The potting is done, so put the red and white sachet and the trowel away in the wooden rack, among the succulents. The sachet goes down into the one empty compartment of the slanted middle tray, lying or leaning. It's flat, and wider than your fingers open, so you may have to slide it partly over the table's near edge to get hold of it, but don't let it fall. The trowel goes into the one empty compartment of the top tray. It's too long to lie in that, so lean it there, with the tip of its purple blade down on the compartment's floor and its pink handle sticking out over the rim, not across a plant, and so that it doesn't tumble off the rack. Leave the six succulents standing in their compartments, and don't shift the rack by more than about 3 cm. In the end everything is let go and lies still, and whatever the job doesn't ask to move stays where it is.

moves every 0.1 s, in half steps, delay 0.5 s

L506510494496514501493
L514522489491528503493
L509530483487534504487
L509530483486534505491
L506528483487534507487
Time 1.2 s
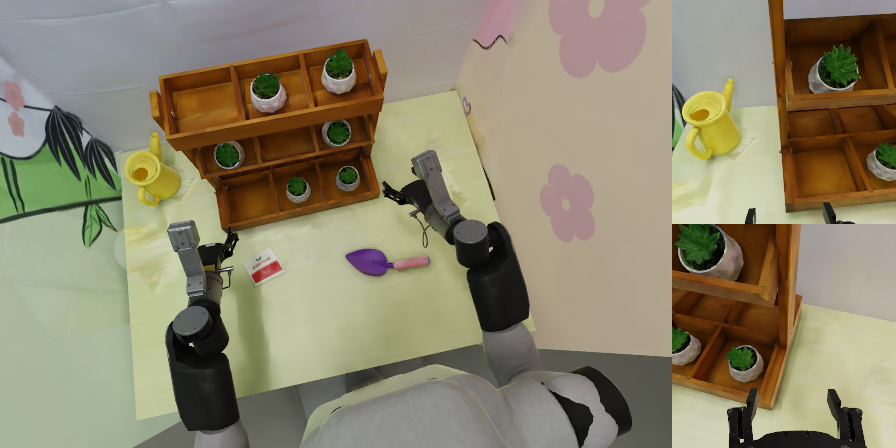C574 R536709342462557572589501546070e592703227 L430709307483559579598502520071e451699180

L509526486489534505491e411434488
L507528485487532504487e417432497
L507530485487534507491
L509528486489534505487
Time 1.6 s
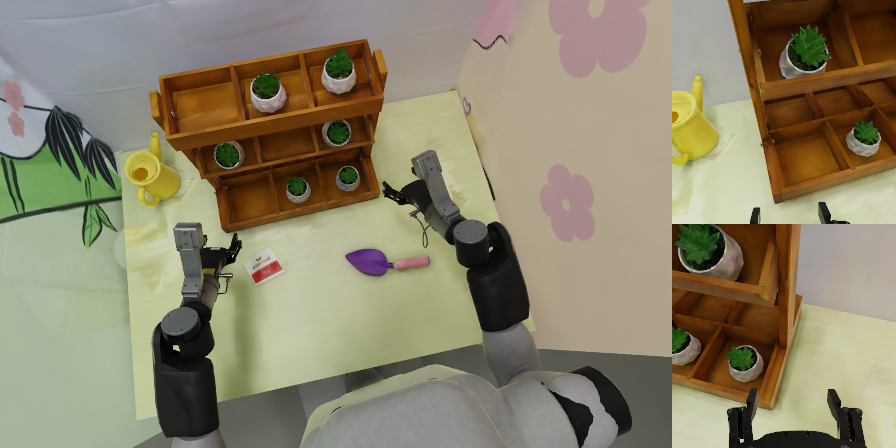C574 R536709342462557572589501546070e592703227 L434713305498563577600503500059e440694176

L507528485489534505491
L509528486489534505492
L509528486487534504500
L506524489489530505500
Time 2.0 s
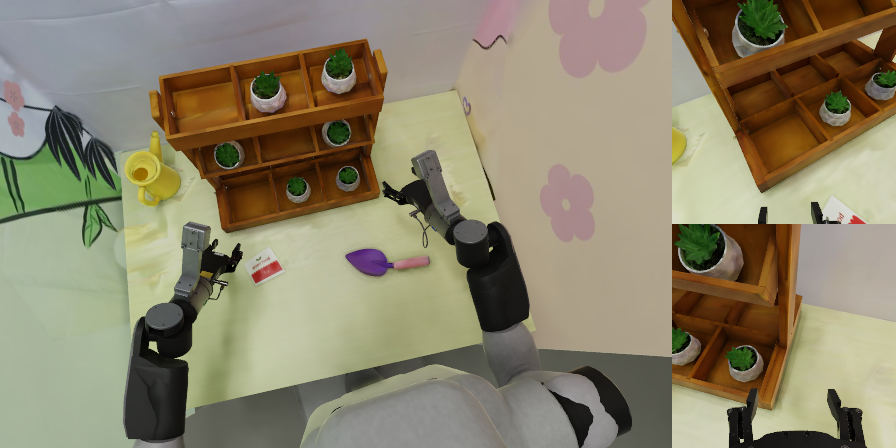C574 R536709342462557572589501546070e592703227 L437718302515569570597505475044e424682175

L503518492491524505500
L506514494493520501500
L501508499496512501500
L500506497497510503500
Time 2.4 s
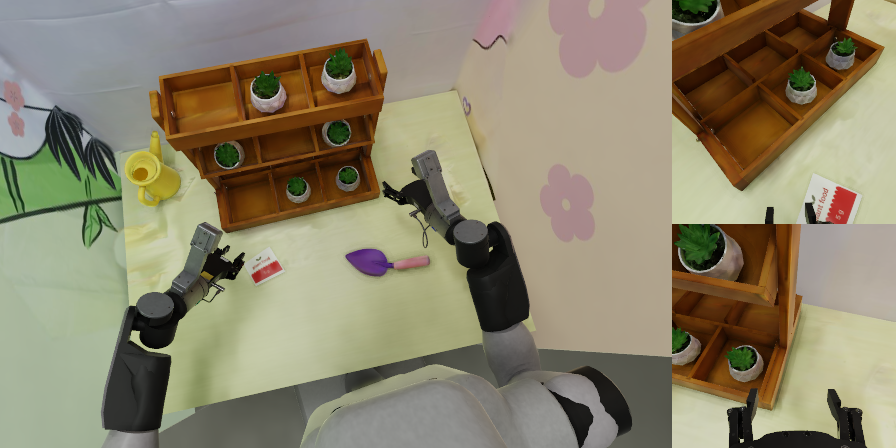C574 R536709342462557572589501546070e592703227 L441724298530575558587504450032e414672178

L506510494496514501500
L503512494496516501500
L504512496496516501500
L506508497496510501500
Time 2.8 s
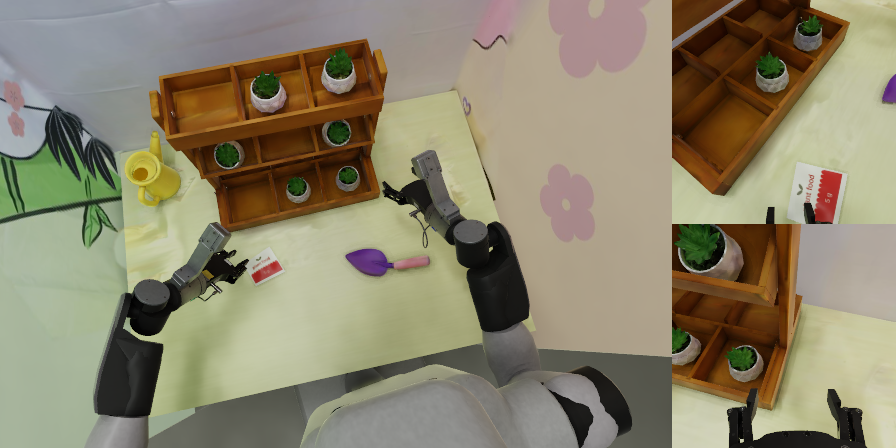C574 R536709342462557572589501546070e592703227 L442728296538579548577502436031e411669183

L503502500
hold
hold
hold
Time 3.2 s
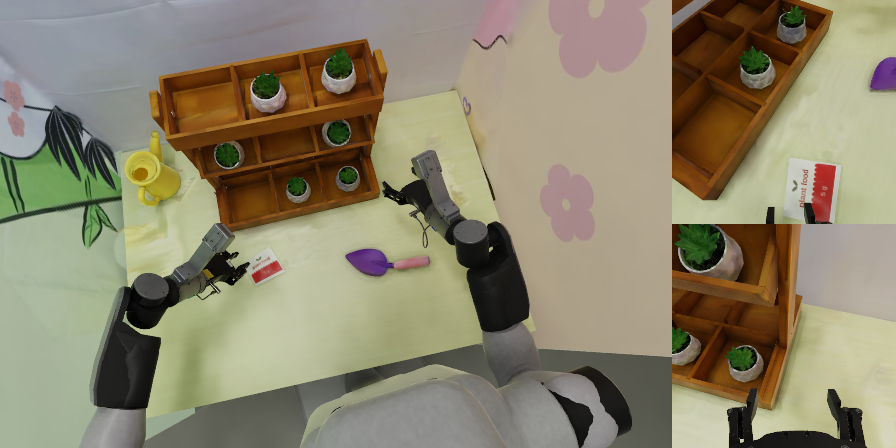C574 R536709342462557572589501546070e592703227 L443730295541581541570501429031e410668186

L521518513
L542534526
L542528524
L535522522
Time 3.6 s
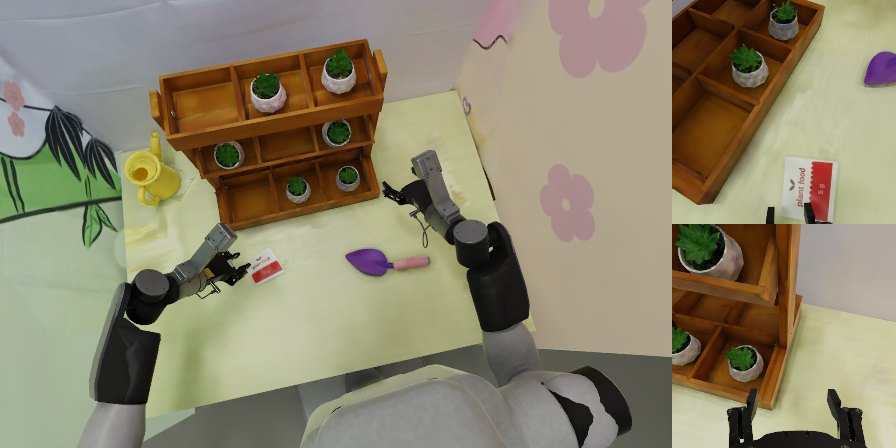C574 R536709342462557572589501546070e592703227 L443730295542582539568500427031e410668188

L529524522
L531524518
L521516513
L513516507
L507518504
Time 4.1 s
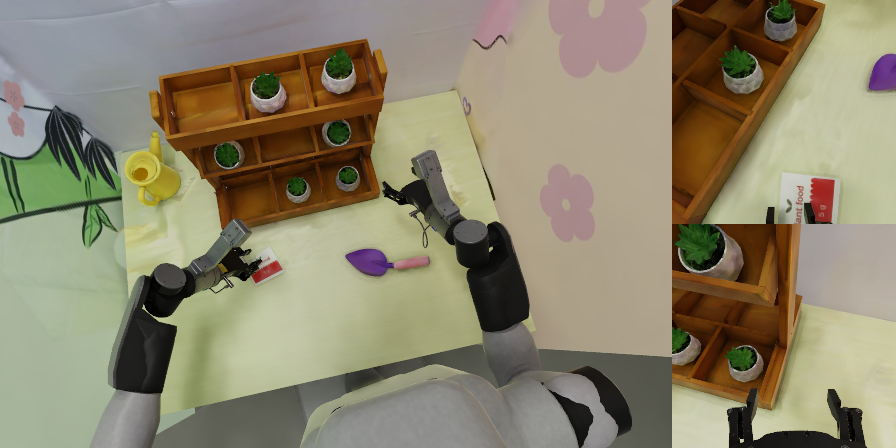C574 R536709342462557572589501546070e592703227 L450736299542582539568500427031e412673192

L506518503
L504518502
L503514500
L503514500
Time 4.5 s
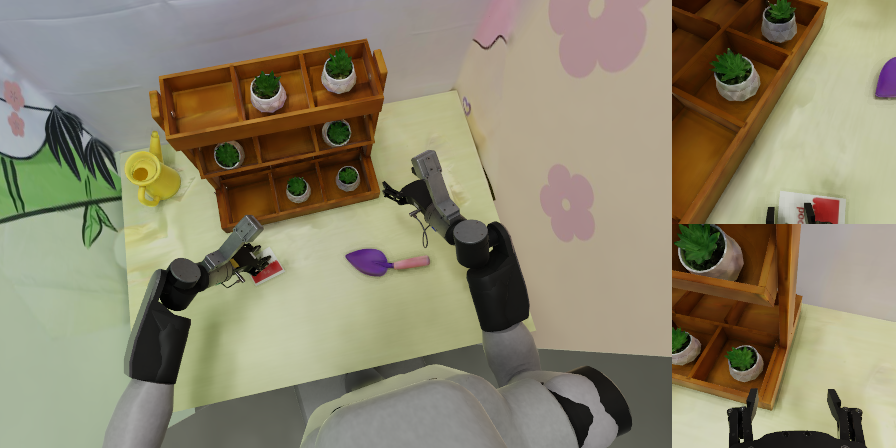C574 R536709342462557572589501546070e592703227 L454740302542582539568500427031e415676195

L503514500
L501516499
L499514496
L499512493
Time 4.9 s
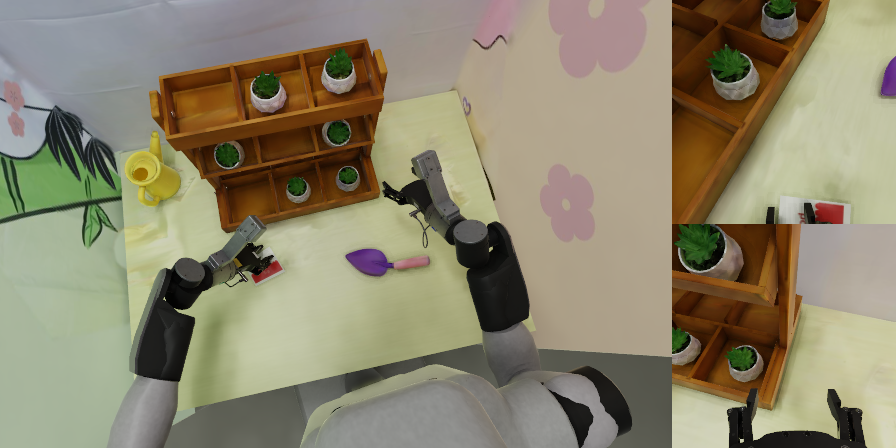C574 R536709342462557572589501546070e592703227 L455743302542582539568500427031e416678196

L499512493
L499512493
L497512494
L497512494
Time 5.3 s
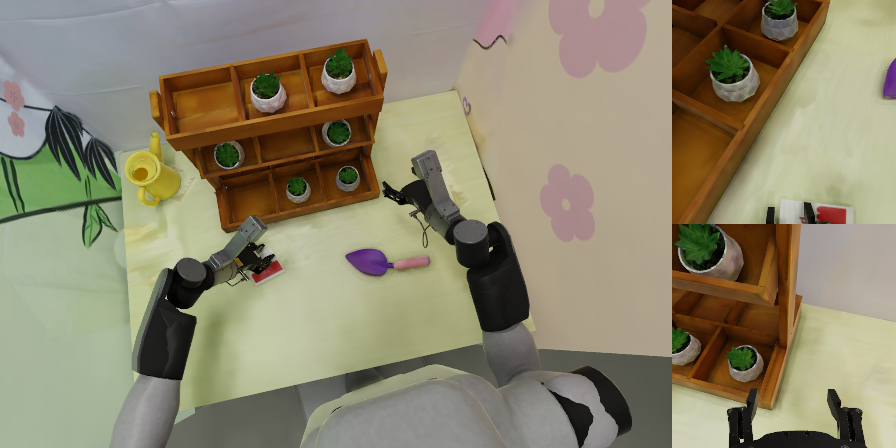C574 R536709342462557572589501546070e592703227 L456743303543581540568500427030e417678196

L499512493
L499510493
L499510493
L499510493
L499510493
L499510493
L499510493
L499506482
L499500470
L498502446
L499504429
L502504421
L502504418
L502506424
L503506425
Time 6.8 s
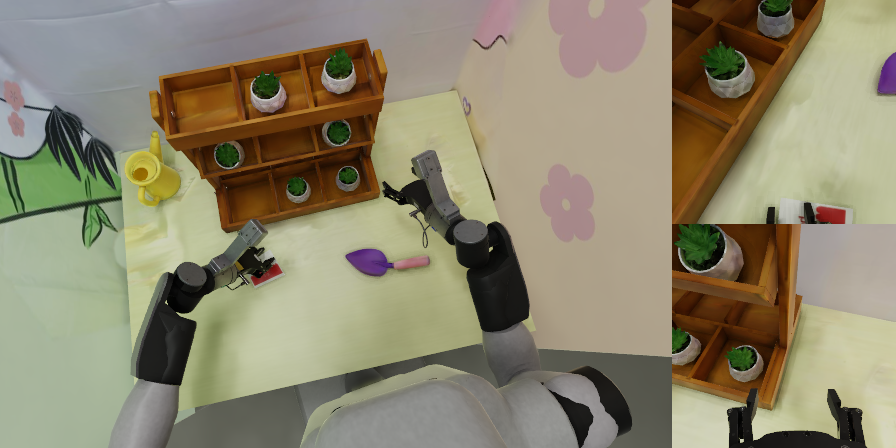C574 R536709342462557572589501546070e592703227 L456743300542581540568500427030e416677193

L503506419
L503506422
L502508421
L502508418
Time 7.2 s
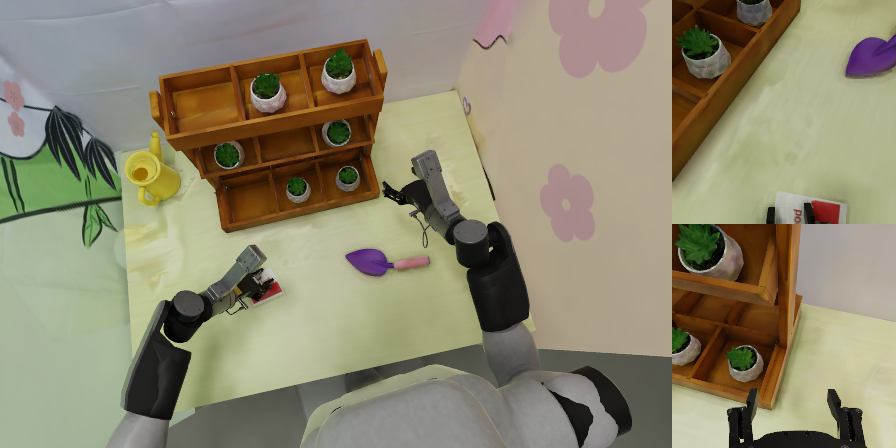C574 R536709342462557572589501546070e592703227 L456743286542581540568501427030e413671180

L503508419
L503508417
L503508417
L503510422496504501500
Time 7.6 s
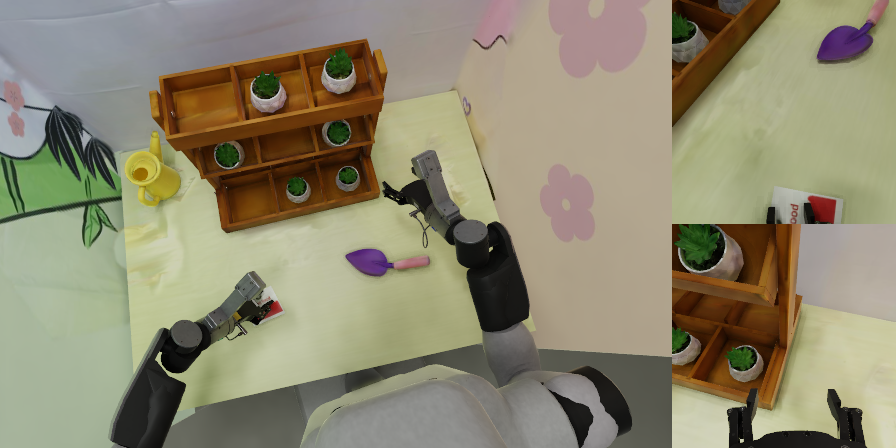C574 R536709342462557572589501546070e592703227 L456743272542581541568501427030e410661171

L503510445494504500500
L501510452493502501500
L500510453
L502510451
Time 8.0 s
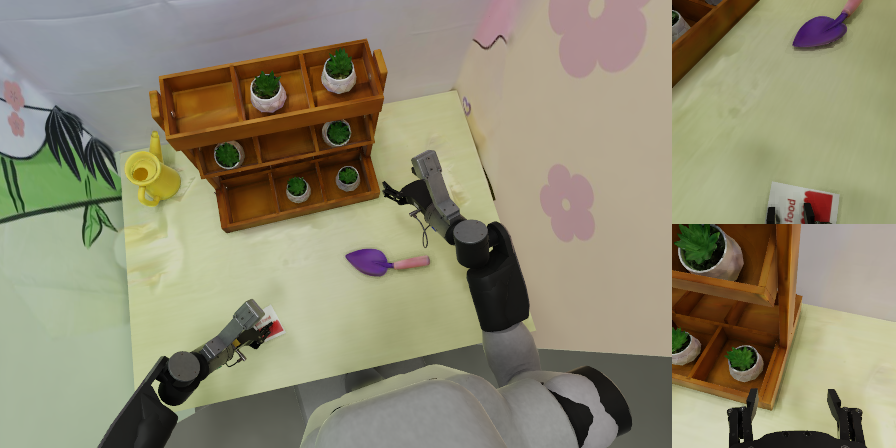C574 R536709342462557572589501546070e592703227 L457743259542580542569501427029e406645167

L501510458
L501508463
L499508467
L498508469
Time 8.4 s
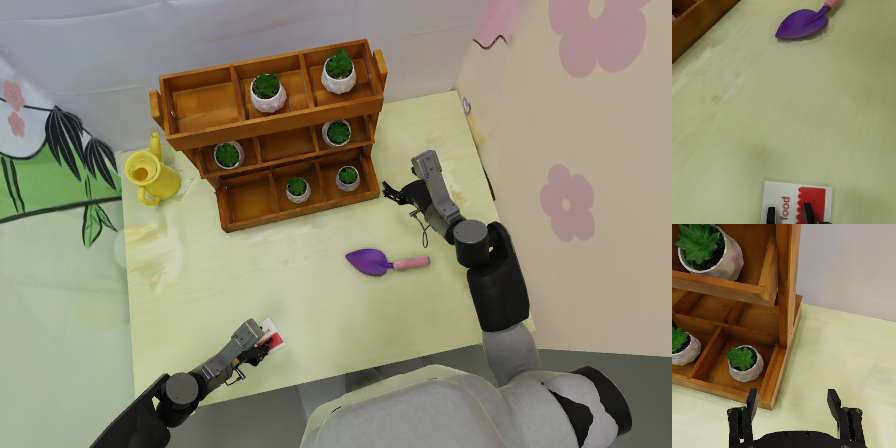C574 R536709342462557572589501546070e592703227 L457743251543580541568502427029e402631174

L499508470
L499508470
L501508475
L499508482
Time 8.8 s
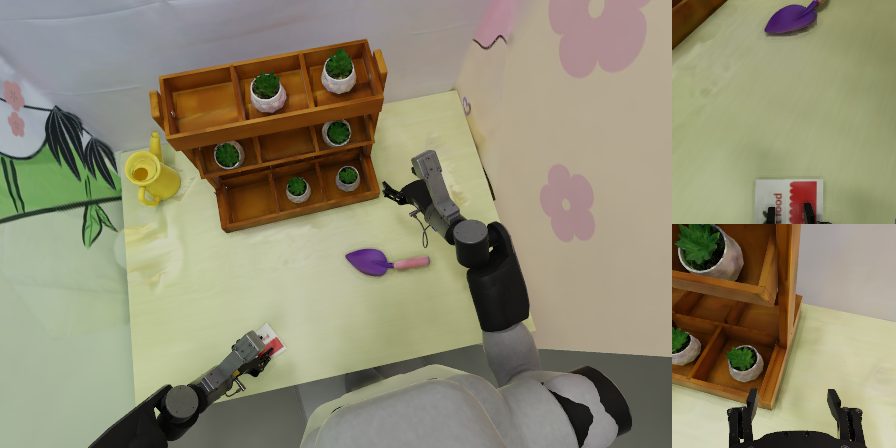C574 R536709342462557572589501546070e592703227 L458743245543581541568501426029e401624179

L499508484
L497508486
L497508486
L499508487
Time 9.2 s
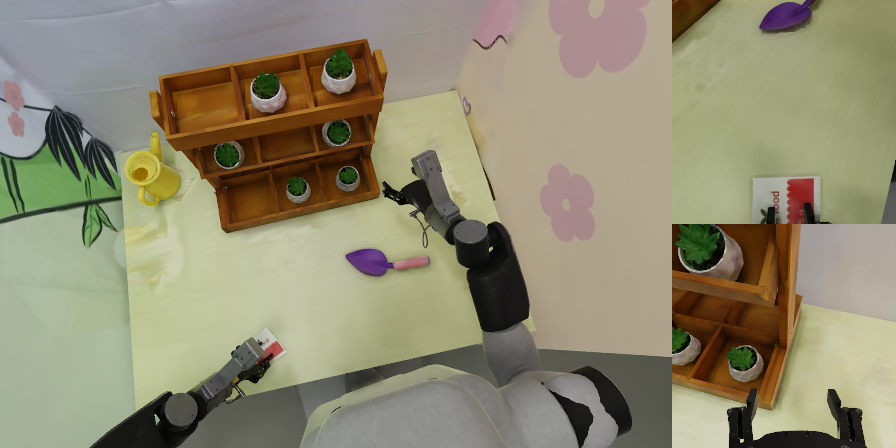C574 R536709342462557572589501546070e592703227 L458743242543581541568501426030e401622181

L499508487
L499508487
L499508487
L497508489
L497508489
L497508489
L497508489
L497508489
L501506463
L503506439
L504506424
L504506424
L506506425
L506506425
L504490449
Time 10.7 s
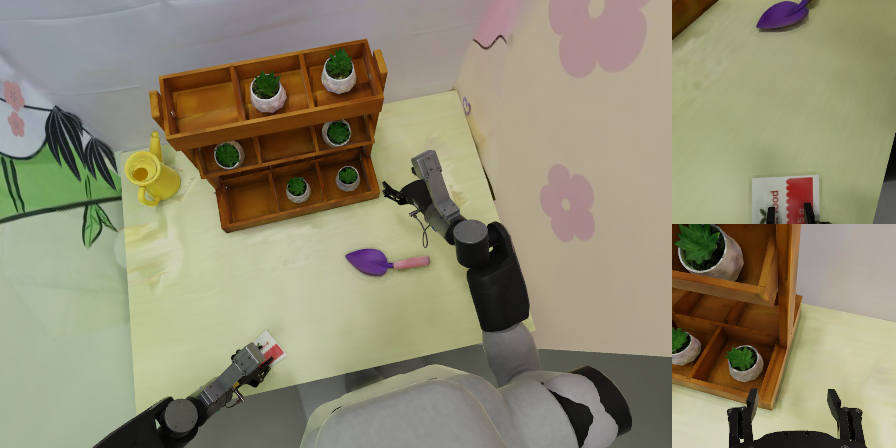C574 R536709342462557572589501546070e592703227 L458743239543581541568502427030e401620182

L503470480
L503468503514500506500e506480497
L501476504529500513500e501508475
L504482499532498513500
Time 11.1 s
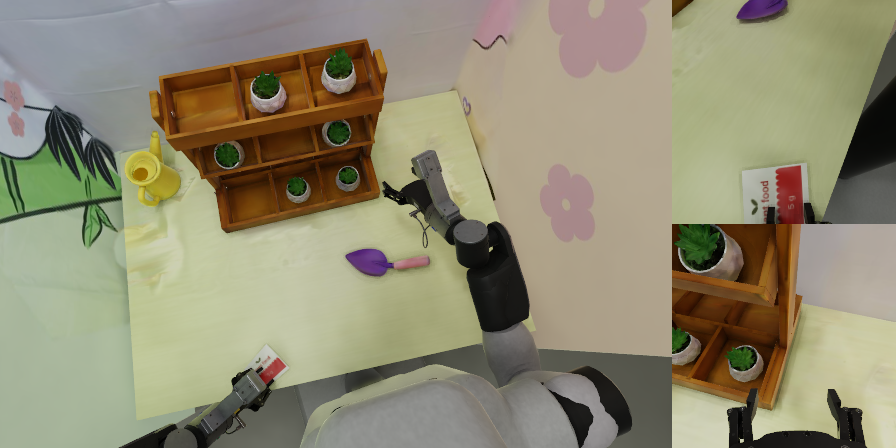C574 R536709342462557572589501546070e592703227 L459743226542581541568501426030e402616186

L506484494532498513500
L507486490529498516500
L507488487529498519500
L509488486528498520500
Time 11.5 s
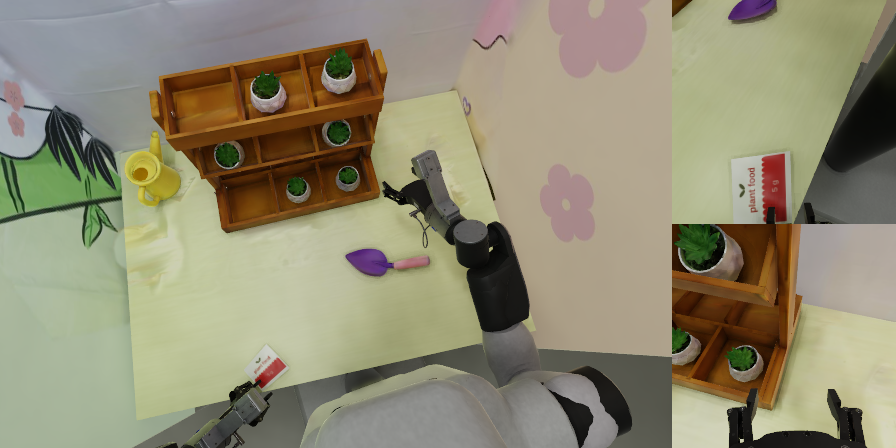C574 R536709342462557572589501546070e592703227 L459739222539580545567508426030e402612188

L509490483526498522500
L510494482525498523500
L509496480524498525500
L510498479522498526505
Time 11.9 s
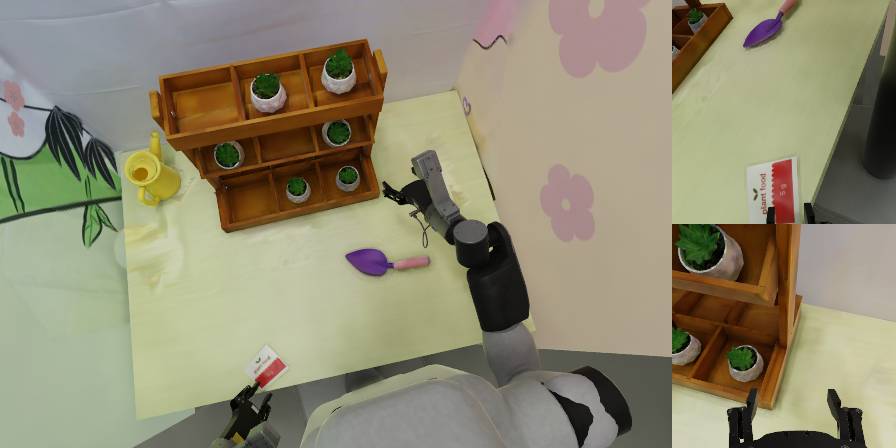C574 R536709342462557572589501546070e592703227 L459735221530571563564535431030e402619182

L512500478521498527505
L513506476519498529505
L513510476516498529500
L512514478515496530500
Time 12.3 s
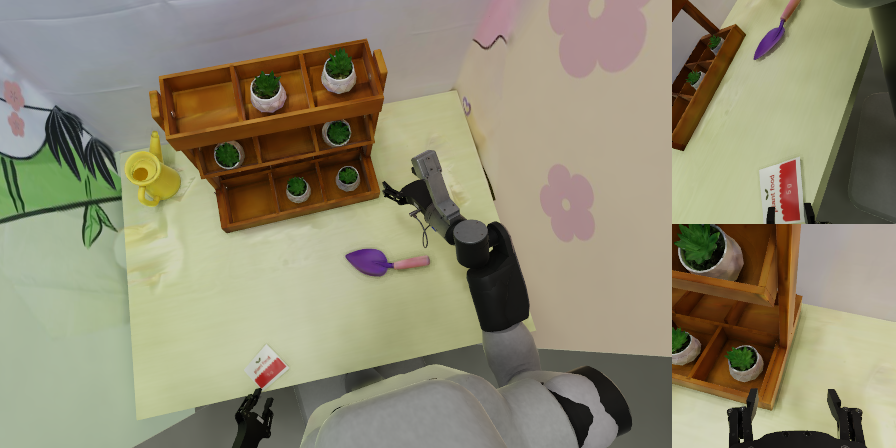C574 R536709342462557572589501546070e592703227 L460732219518561577555559441030e403629174

L510518476516496531500
L508524476516498531500
L503528480512498527500
L500522486510498519500e540526458
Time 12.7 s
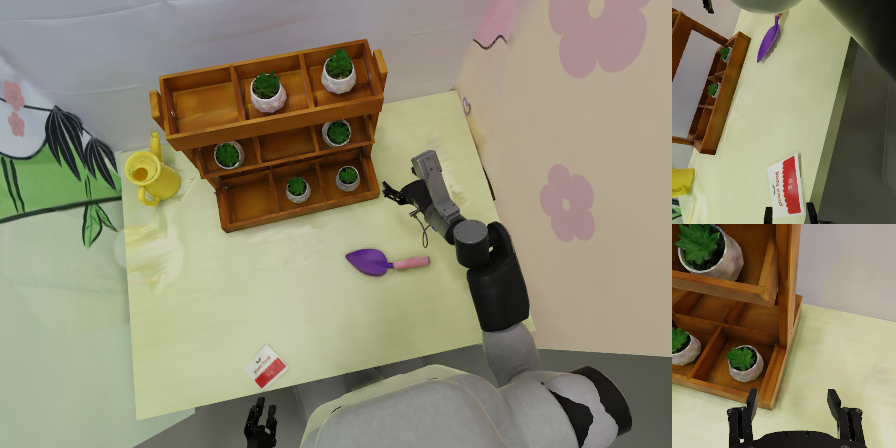C574 R536709342462557572589501546070e592703227 L462732214506551586540578451035e407640164

L493514493507502513500e529506467
L485514490503502511500
L486512491503504511500
L489508494504504510500
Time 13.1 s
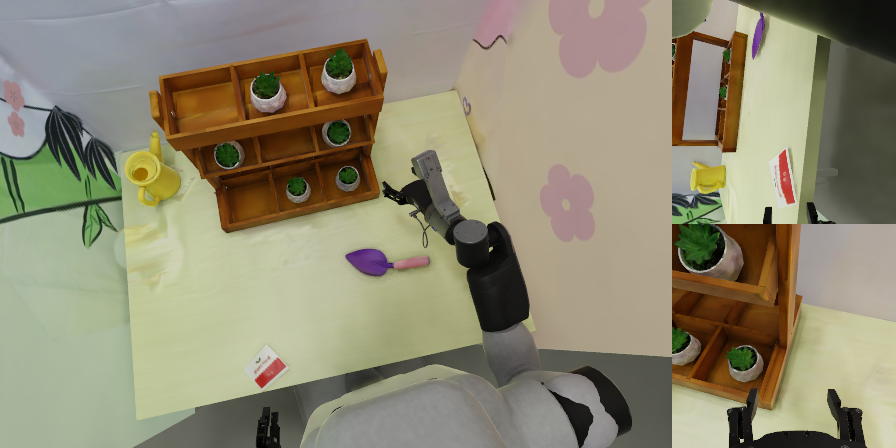C574 R536709342462557572589501546070e592703227 L464736210494541591521590461036e415651154

L487508495504504510500
L487508498505504509500e517496478
L489506500504502507500e520492475
L490506496
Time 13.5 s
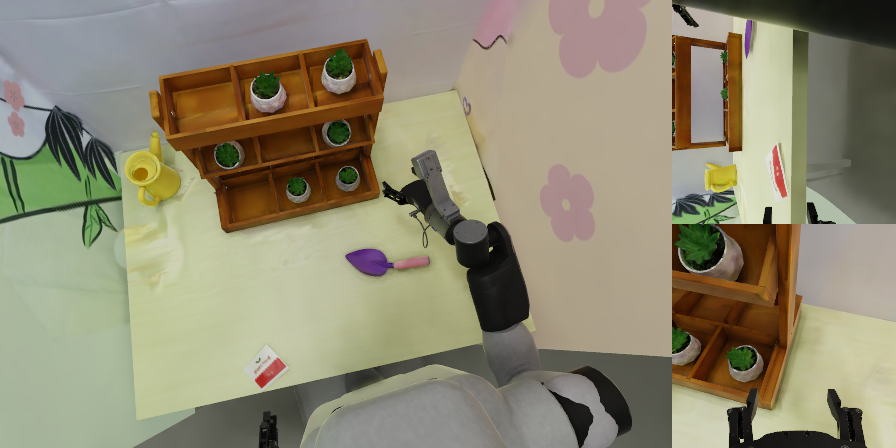C574 R536709342462557572589501546070e592703227 L463739207492536593511593465036e420653149

hold
hold
hold
hold
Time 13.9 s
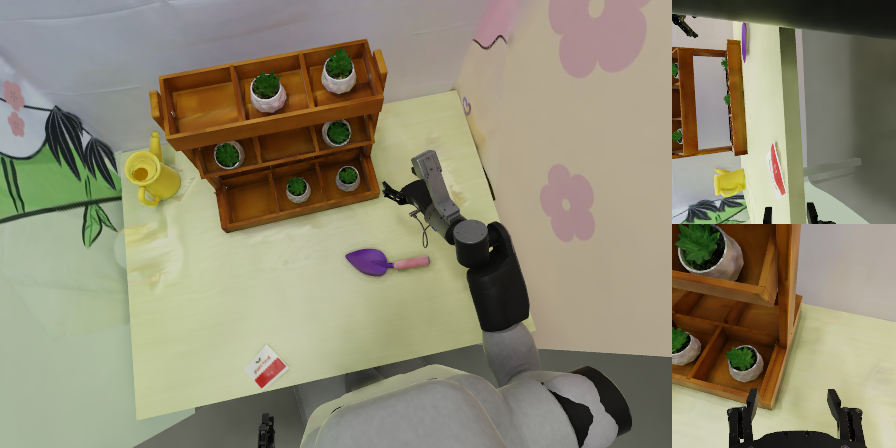C574 R536709342462557572589501546070e592703227 L461741206494532594504595468036e422654147

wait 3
L497494508493496484500
L495490515486490471500
L497484520485490467500
L500482520487490466500
L497482523487488466500e473460521
L497482523488488467500e473460523
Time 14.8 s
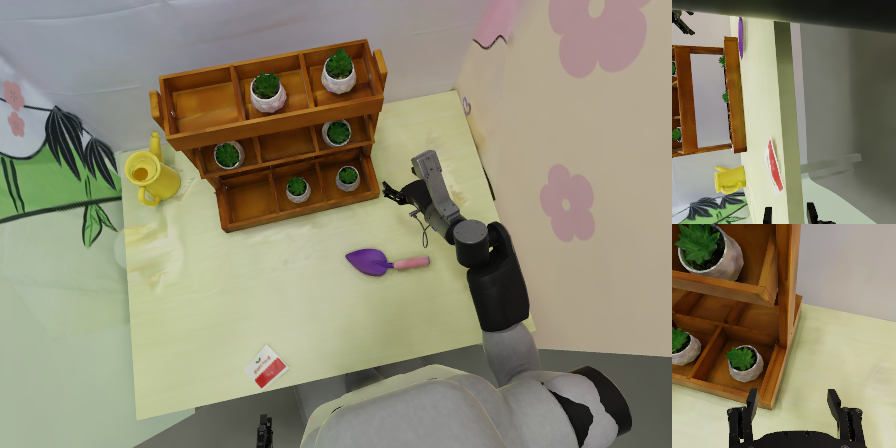C574 R536709342462557572589501546070e592703227 L460741206493534594505594467036e422653146

L497480520487488469500
L498482521485490467500
L498482521487490466500
L497484520487490466500
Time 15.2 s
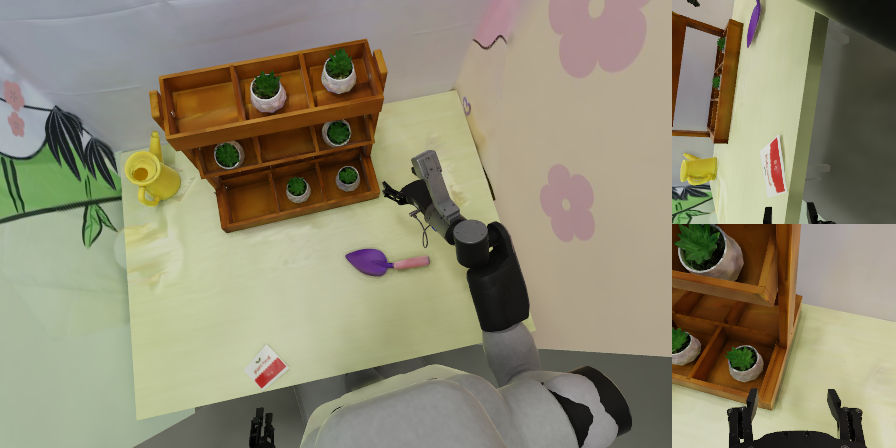C574 R536709342462557572589501546070e592703227 L460739210494545589530586458036e416647151

L498488521485492467495
L500488523485492467495
L498490524488492467500
L497492528488492467500
